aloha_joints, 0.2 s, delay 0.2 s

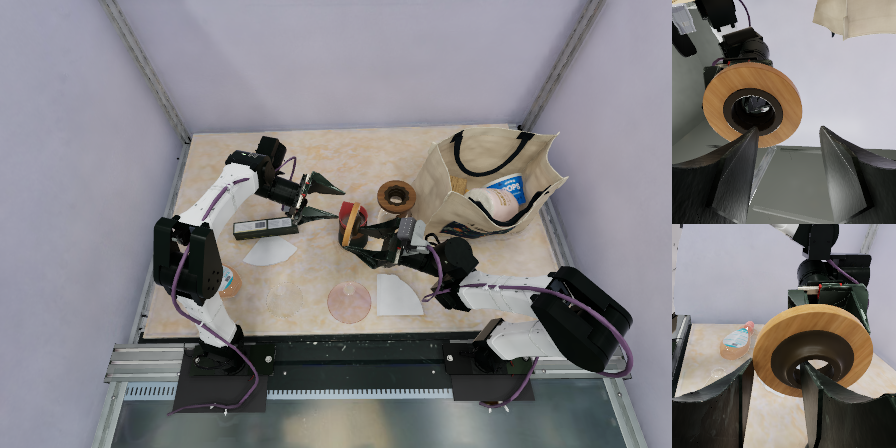R joints 45 73 20 75 -30 -1, 199 6 255, 23 92 30, 94 -29 17, 41. L joints -17 101 85 -63 69 -87, 280 46 264, -20 -92 -34, 93 -29 22, 53. Camera -172 16 942, 51 4 -86, 0 -100 -4
[-0.291, 1.764, 1.476, -1.095, 1.207, -1.527, 0.61, 0.781, 1.281, 0.344, 1.301, -0.525, -0.016, 0.46]

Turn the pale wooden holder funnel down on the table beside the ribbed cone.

[-0.356, 1.719, 1.415, -0.913, 1.185, -1.700, 0.61, 0.777, 1.283, 0.349, 1.292, -0.533, -0.020, 0.00]
